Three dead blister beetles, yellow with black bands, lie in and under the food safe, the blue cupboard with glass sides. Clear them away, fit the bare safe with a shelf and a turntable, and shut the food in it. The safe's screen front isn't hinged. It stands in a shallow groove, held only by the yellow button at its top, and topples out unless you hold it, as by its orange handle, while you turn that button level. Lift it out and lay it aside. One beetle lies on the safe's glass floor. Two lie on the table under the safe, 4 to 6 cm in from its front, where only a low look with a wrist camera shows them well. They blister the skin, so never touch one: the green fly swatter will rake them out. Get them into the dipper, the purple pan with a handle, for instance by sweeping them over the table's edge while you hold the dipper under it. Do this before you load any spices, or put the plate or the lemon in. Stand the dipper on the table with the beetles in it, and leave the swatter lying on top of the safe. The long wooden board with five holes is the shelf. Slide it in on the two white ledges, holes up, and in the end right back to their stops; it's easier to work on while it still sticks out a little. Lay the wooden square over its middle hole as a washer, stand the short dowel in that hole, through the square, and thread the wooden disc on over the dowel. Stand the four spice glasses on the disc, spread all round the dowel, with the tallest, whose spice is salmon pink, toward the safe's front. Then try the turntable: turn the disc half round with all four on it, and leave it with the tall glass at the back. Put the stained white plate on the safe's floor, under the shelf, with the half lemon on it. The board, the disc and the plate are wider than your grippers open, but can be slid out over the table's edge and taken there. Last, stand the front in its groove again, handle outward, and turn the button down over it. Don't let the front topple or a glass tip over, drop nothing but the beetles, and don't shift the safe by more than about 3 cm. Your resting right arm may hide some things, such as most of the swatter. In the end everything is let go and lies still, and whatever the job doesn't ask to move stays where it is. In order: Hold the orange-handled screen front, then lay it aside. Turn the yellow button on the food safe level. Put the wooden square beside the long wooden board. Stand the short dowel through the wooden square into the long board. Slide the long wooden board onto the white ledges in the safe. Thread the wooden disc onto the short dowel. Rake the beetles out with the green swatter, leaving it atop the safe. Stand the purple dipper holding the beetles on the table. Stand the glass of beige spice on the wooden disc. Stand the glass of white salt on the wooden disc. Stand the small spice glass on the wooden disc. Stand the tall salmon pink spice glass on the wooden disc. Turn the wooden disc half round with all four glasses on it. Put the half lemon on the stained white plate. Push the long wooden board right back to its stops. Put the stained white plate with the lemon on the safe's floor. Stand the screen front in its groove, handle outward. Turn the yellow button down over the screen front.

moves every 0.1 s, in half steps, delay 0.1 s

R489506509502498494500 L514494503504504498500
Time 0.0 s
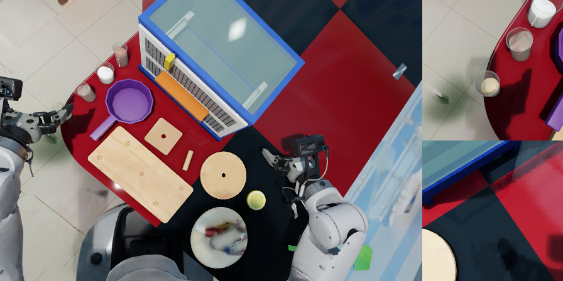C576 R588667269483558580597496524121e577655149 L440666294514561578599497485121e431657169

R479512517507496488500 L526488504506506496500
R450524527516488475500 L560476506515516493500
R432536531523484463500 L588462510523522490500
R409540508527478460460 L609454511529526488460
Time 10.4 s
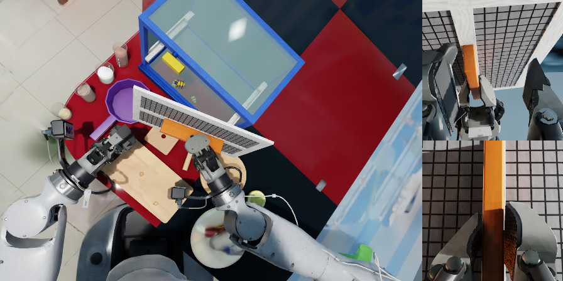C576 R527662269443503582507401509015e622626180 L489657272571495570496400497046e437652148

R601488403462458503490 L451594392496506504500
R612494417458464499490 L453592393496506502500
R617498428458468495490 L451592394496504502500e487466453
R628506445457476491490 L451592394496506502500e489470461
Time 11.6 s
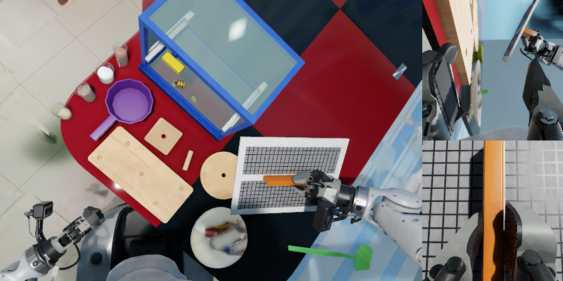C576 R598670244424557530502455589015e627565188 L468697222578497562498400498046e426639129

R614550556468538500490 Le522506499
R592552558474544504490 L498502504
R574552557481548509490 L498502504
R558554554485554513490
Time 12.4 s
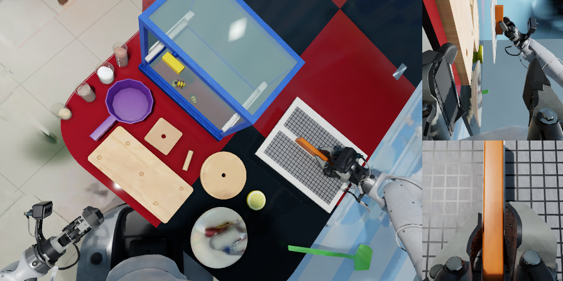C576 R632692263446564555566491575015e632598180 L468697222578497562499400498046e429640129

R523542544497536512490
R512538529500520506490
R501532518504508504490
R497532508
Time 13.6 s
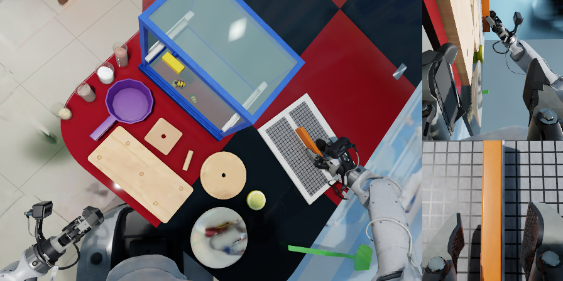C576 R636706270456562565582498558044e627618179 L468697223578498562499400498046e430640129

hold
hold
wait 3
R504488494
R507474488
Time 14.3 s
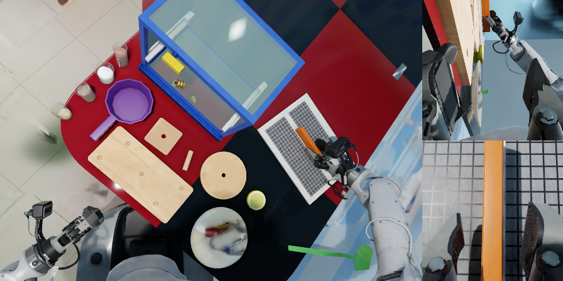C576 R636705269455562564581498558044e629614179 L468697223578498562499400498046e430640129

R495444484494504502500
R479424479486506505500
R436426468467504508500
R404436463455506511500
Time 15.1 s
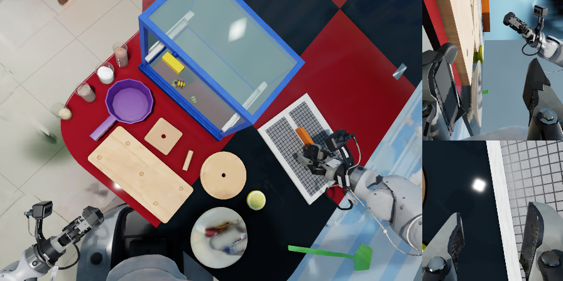C576 R610683259456577545588527540044e626566196 L468697223578498562499400498046e430640129

R374486441460510497500e461438517
R371492447464510496500
R371504447466510494500
R371514445466510492500
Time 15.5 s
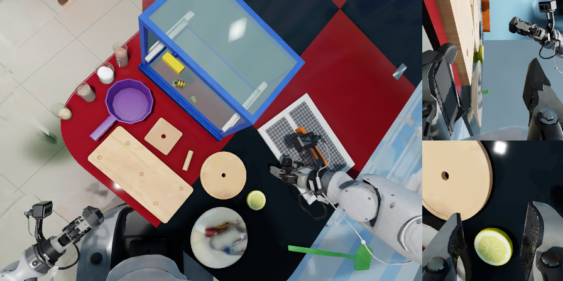C576 R583681247463590524592533520044e618554202 L468697223578498562499400498046e430640129

R369524447469512488500
R367530451469514486500e498548558
R362536461471518486500e495578580
R358540472475522486500
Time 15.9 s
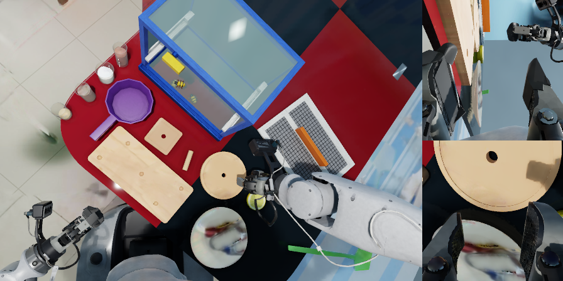C576 R563685240475596510597524504044e614558212 L468697223578498562499400498046e430640129

R362544493477524482500
R367546511479526481500
R376540550485532481500e384574608
R387534570489536481500
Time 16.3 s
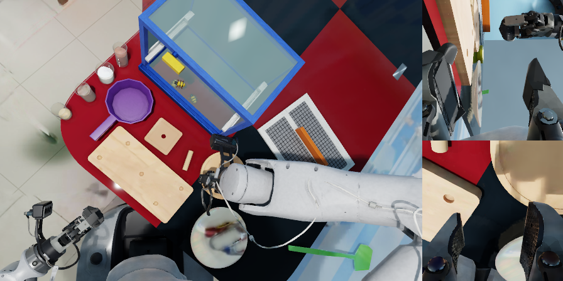C576 R538693241490600499597509478044e601573234 L468697223578498562499400498046e430640129

R407522602497536486500
R422512615501536488500e381510544
R444502618503534490500e394494529
R458494615507528492500
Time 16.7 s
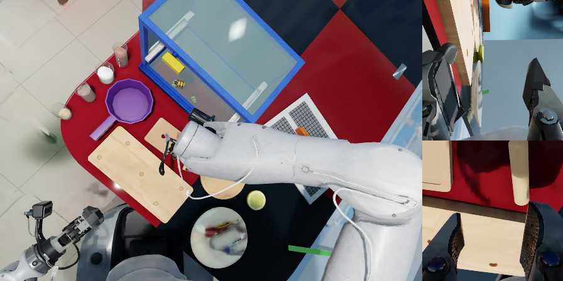C576 R520697260500600495588498453044e580580246 L468697223578498562499400498046e430640129

R474494582504520496500
R482498553502512498500e448490504
R491500521500506500500e462484501
R499498514
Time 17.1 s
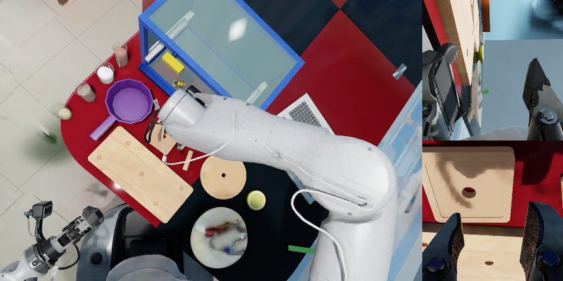C576 R515696275502600497581497442044e568580248 L468697223578498562499400498046e430640129

hold
hold
hold
R496508496
R495518488
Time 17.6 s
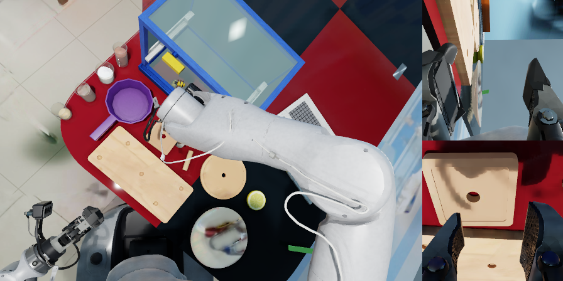C576 R515696275502600498581497441044e565579248 L468697223578498562499400498046e430640129

R494540476e468506502
R490556465e458514503
R496548474
R499536488
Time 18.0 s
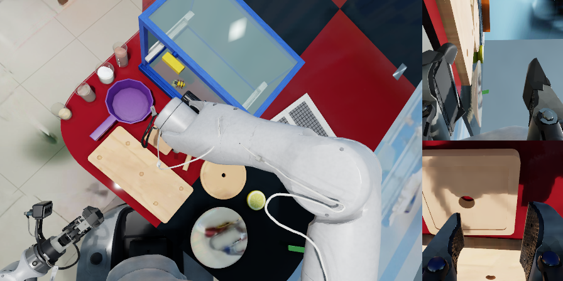C576 R514703271501600498581498441044e561580248 L468697223578498562499400498046e430640129

R500518500
R502508500e486498499
Re488494499
hold
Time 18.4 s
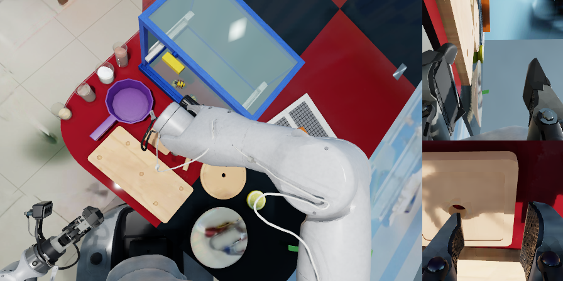C576 R514707270502600498581497441044e559583248 L468697223578498562499400498046e430640129

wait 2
R500502500
R500506500
R500508500
R500510500e478496499
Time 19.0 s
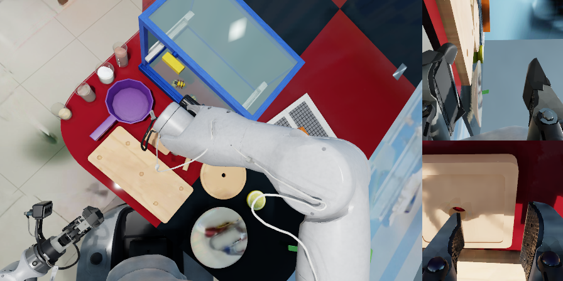C576 R514707270502600498581497441044e558582248 L468697223578498562499400498046e430640129

R500508500e476494498
R502506502
R500506502
R500510500
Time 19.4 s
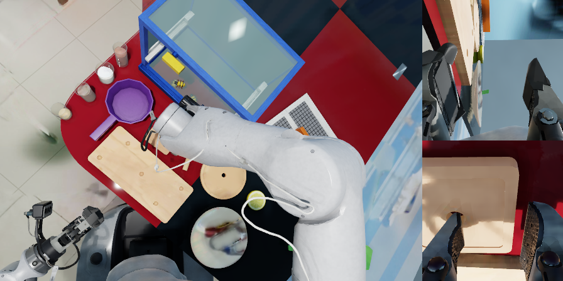C576 R514709270502600498581497441044e556582248 L468697223578498562499400498046e430640129

R500500500
R500500500
hold
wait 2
R500502498500500500474
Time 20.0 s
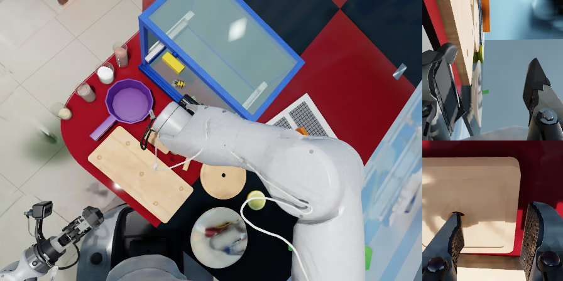C576 R513709271502600498581497441044e555582248 L468697223578498562499400498046e430640129

R500504498500500500474
R502504498500500500483
R502504498500500500487
R502504498500500500487
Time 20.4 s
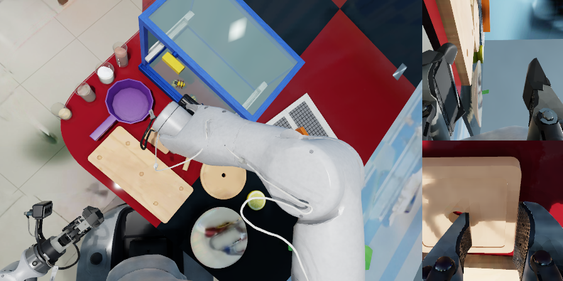C576 R513709271502600498581498441032e555582248 L468697223578498562499400498046e430640129

R502504498500500500487
R502504498
R502504498
R502504498
R502504498
R502486498
R502470498
R491450485
R480440471500504500490
R457464425500506500490
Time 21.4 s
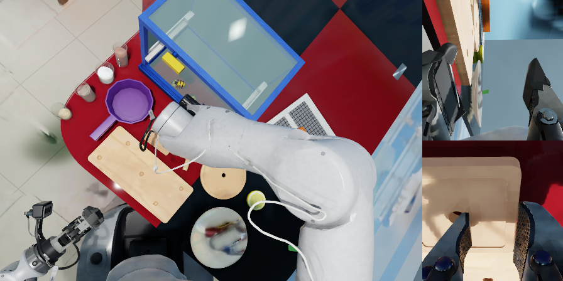C576 R512701267502600497580497440032e555577247 L468697223578498562499400498046e430640129

R439490394502508500490
R427506367498506502490
R429506369498504502490
R454516415
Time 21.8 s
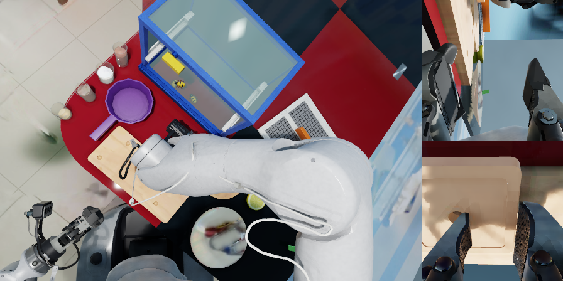C576 R501700249501600499576498435032e551574246 L468697223578498562499400498046e430640129

R477526456
R495518492e504526506
R500508498e510516505
hold
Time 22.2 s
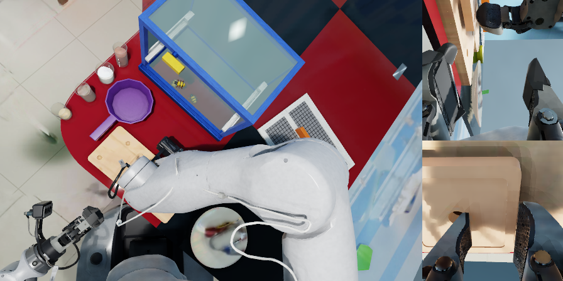C576 R497704241502600498576497435032e546578246 L468697223578498562499400498046e430640129

hold
hold
hold
hold
hold
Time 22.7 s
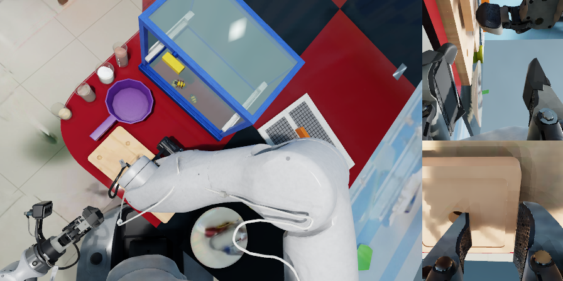C576 R497704241501600498576498435032e547578246 L468697223578498562499400498046e430640129

hold
R500504500
R500508500
R500506500500502500514
R500502500500502500511
R500500500500500498508
hold
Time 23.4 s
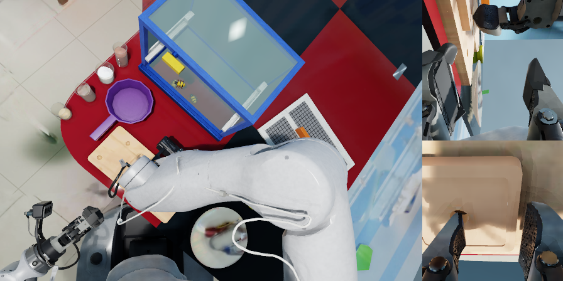C576 R496705241501600498576498435042e547579247 L468697223578498562499400498046e430640129

hold
R502500496
R502500496
hold
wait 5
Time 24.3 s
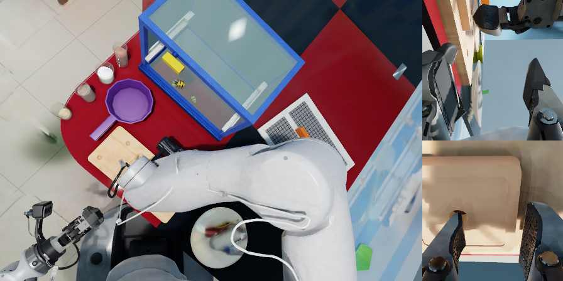C576 R497705241502600498576498435042e547578246 L468697223578498562499400498046e430640129

R500486500
R500470500
R506458502496484502500
R516456503490466501500
R523460510488452499500
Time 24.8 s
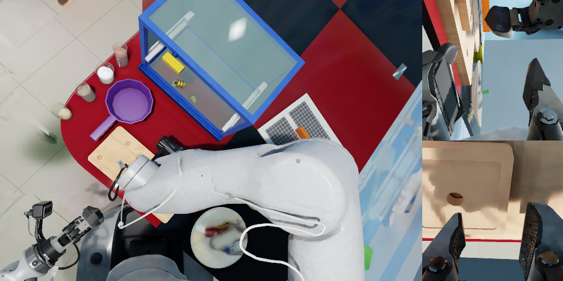C576 R498699240502600495581495442042e549574246 L468697223578498562499400498046e430640129

R527466512486442499500
R527470514486440501540e526486500
R525472516486440501540
R525474518486440501540
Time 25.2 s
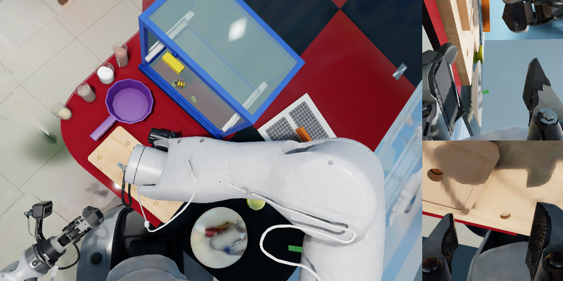C576 R505692240507599486598490482064e553570245 L468697223578498562499400498046e430640129

R523474520488440501532
R523478520488440501520e471466484
R523480520488438501509e465468484
R526482524492436499500
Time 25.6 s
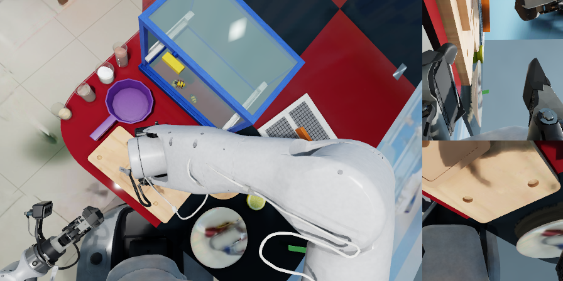C576 R510687242513597479596493527104e552566244 L468697223578498562499400498046e430640129

R524484524492438501500
R523486522492436503500
R521488521492436503500e502500500
R521492519492438503500e510506505
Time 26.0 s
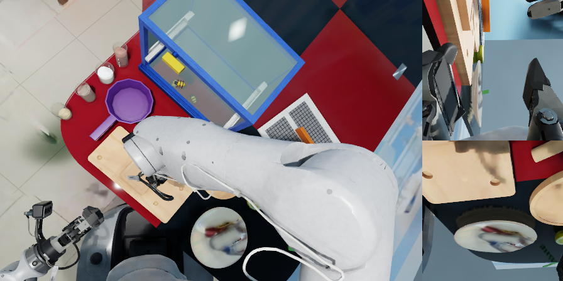C576 R516684246521596481573498568105e547563242 L468697223578498562499400498046e430640129

R515496517490438505500
R517498517492438505500
R517500517494438504500
R517504515496436506500e514506505
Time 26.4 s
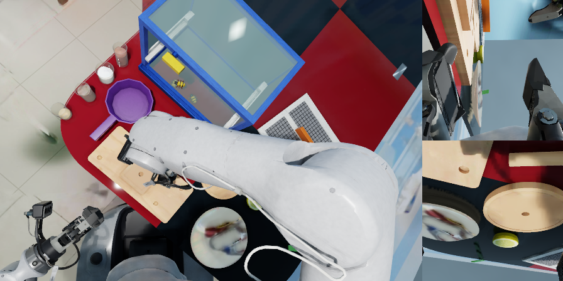C576 R519683251525596485535506594105e548563242 L468697223578498562499400498046e430640129

R515508513496436506500e522508507
R514512505495438508500
R512516505497436508500
R516520503498436506500
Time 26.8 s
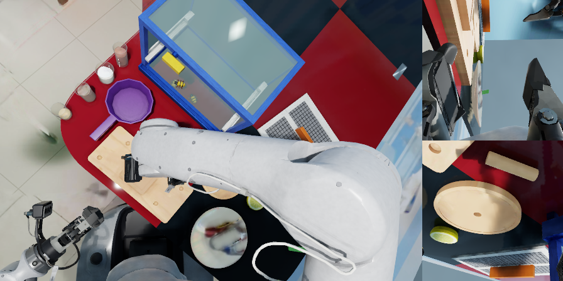C576 R522685254525597495488509599105e550563243 L468697223578498562499400498046e430640129

R518522503500436504500e518508507
R518528499504436504500e522512507
R513534491504438506500
R515540485506438502500
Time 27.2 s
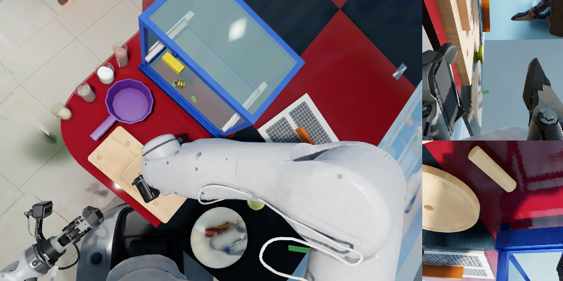C576 R525690257521597508444505583105e552564243 L468697223578498562499400498046e430640129

R517544485508438501500
R515548479512438501500
R516552475514438499500e493538512
R514542473510454497500e497540512
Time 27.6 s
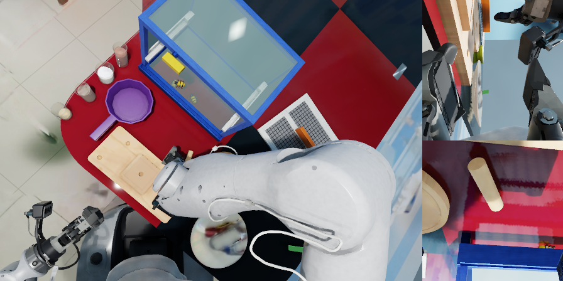C576 R526699256512596525413498550105e551568244 L468697223578498562499400498046e430640129

R510532477506472498500
R503516492504486500500
R502506496
hold
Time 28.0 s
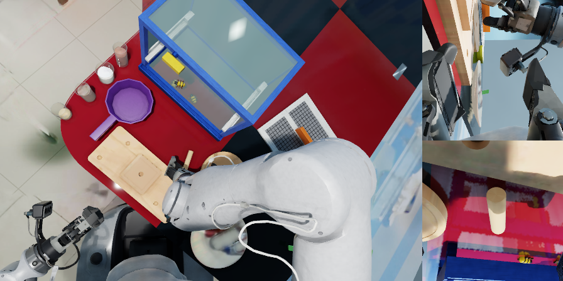C576 R528704252508595530406498534105e550573246 L468697223578498562499400498046e430640129

hold
hold
hold
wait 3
R500506504500500500460
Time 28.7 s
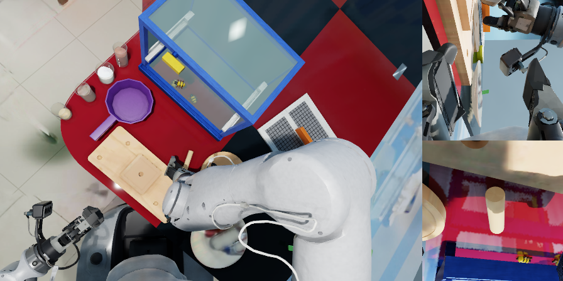C576 R527704252508595531406497533105e550573246 L468697223578498562499400498046e430640129

R501510508500500500460
R501514512500500500460
R501514512500498500460
R503514512498498500468
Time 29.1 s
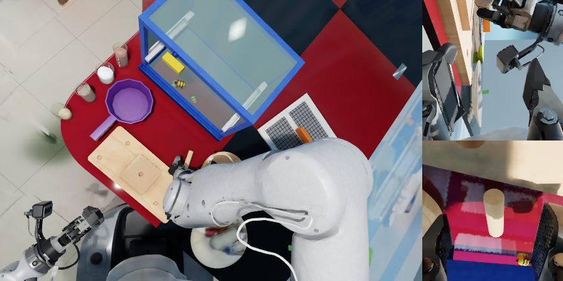C576 R528706254508595531406497533056e550574246 L468697223578498562499400498046e430640129

R503514510498498500482e510514505
R502512504500500500495
R498510496
R498506498500500500470
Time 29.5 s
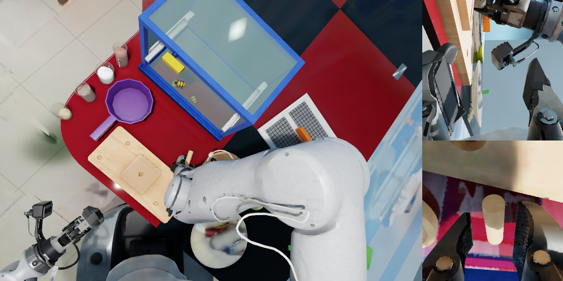C576 R528708255508595530405497532031e551576247 L468697223578498562499400498046e430640129

R498504504500500500470
R498502504500500500482
R500502502500500500487
R500502500500500500487
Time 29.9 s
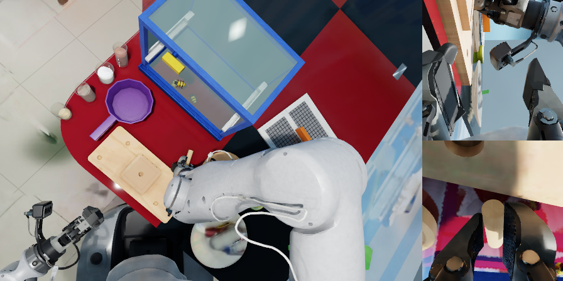C576 R528709256508595531405497532014e551577247 L468697223578498562499400498046e430640129

R500502500500500500487
R500488500
R500472500
R502466496491510515490
R505468490482520533490
R508468495475530542490
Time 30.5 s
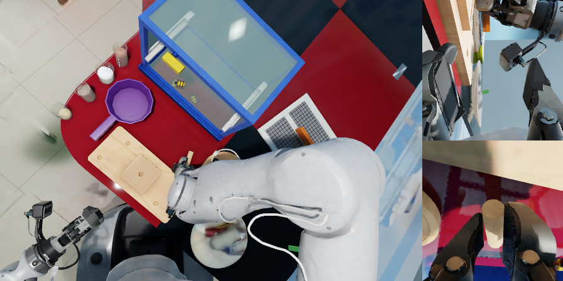C576 R528704254501597526407492535014e557573246 L468697223578498562499400498046e430640129

R508470495471534544490
R502468498469536544490
R498466498467538542490e618504470
R490464503469540540490e608512467
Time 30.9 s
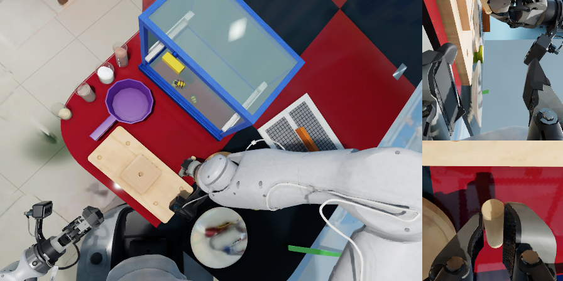C576 R528699251475597507422476558014e578569243 L468697223578498562499400498046e430640129

R484462503467542540490
R476464500467542538490
R474466502467544538490
R466470498467544538490
